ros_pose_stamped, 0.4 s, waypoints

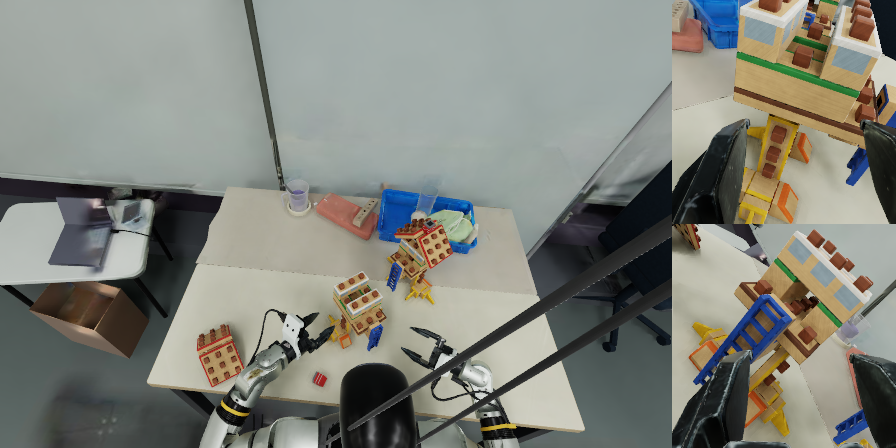R 236 -126 192, 51 85 -9, 70 -35 62, 50. L 273 94 199, 71 -69 -15, -66 -72 21, 53. Camera -103 78 1016, 66 -1 -75, 2 -100 3
right_pose: {position: {x: 0.2359, y: -0.1262, z: 0.1924}, orientation: {x: -0.486, y: -0.556, z: -0.664, w: 0.119}}
right_gripper: {position: 0.0500}
left_pose: {position: {x: 0.2730, y: 0.0936, z: 0.1995}, orientation: {x: 0.728, y: -0.207, z: 0.577, w: 0.308}}
left_gripper: {position: 0.0531}

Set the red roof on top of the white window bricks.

right_pose: {position: {x: 0.2360, y: -0.1265, z: 0.1923}, orientation: {x: -0.487, y: -0.556, z: -0.664, w: 0.119}}
left_pose: {position: {x: 0.2365, y: 0.1745, z: 0.1748}, orientation: {x: 0.706, y: -0.004, z: 0.660, w: 0.257}}
left_gripper: {position: 0.0539}
